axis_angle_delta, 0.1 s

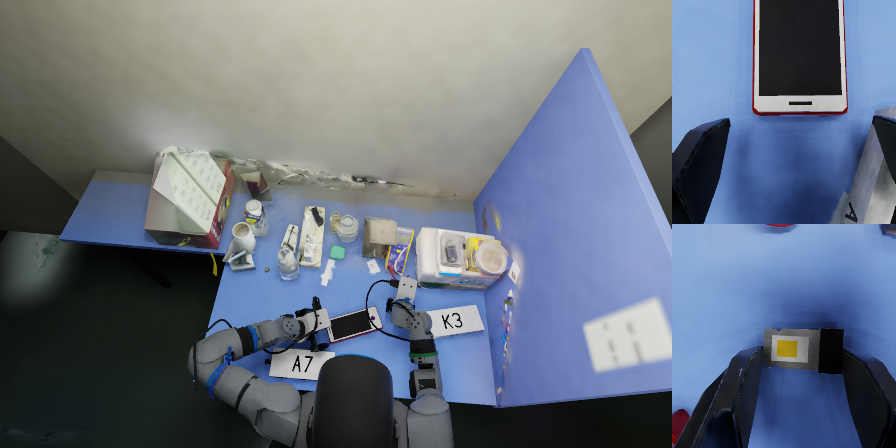R 322 -143 12, 46 -11 -88, -21 -98 1, 43. L 217 81 54, 22 -58 -79, -93 -36 0, 81. Camera 6 42 1026, 50 2 -87, 8 -100 2

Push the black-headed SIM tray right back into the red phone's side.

right position: -0.5 0.2 0.0; rotation: 0.58 0.58 0.57 1.0; gripper: 3.8
left position: 0.0 0.0 0.0; rotation: -0.08 -0.85 0.52 0.1; gripper: 8.1
